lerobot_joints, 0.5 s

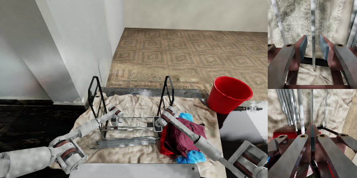R joints 131 -80 -142 -81 18 84 -44, 564 -136 207, 43 -2 -90, 90 3 43, 0. L joints -118 -105 129 -37 -1 60 49, 642 146 62, 16 1 -99, -99 0 -16, 28. Torso joints 84. Base. Camera 113 1 1029, 71 0 -71, 0 -100 0
{"right_j1.pos": 131.1, "right_j2.pos": -80.2, "right_j3.pos": -141.8, "right_j4.pos": -80.8, "right_j5.pos": 17.7, "right_j6.pos": 84.2, "right_j7.pos": -43.6, "right_grip.pos": 0, "left_j1.pos": -117.5, "left_j2.pos": -104.6, "left_j3.pos": 129.0, "left_j4.pos": -36.6, "left_j5.pos": -0.7, "left_j6.pos": 60.3, "left_j7.pos": 49.4, "left_grip.pos": 35, "t1.pos": 84.0, "forward.pos": 0.0, "left.pos": 0.0, "turn_left.pos": 0.0}

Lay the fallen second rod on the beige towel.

{"right_j1.pos": 131.1, "right_j2.pos": -80.2, "right_j3.pos": -141.8, "right_j4.pos": -80.8, "right_j5.pos": 17.7, "right_j6.pos": 84.2, "right_j7.pos": -43.6, "right_grip.pos": 0, "left_j1.pos": -118.7, "left_j2.pos": -104.5, "left_j3.pos": 131.7, "left_j4.pos": -33.3, "left_j5.pos": -3.4, "left_j6.pos": 57.7, "left_j7.pos": 48.1, "left_grip.pos": 31, "t1.pos": 84.0, "forward.pos": 0.0, "left.pos": 0.0, "turn_left.pos": 0.0}
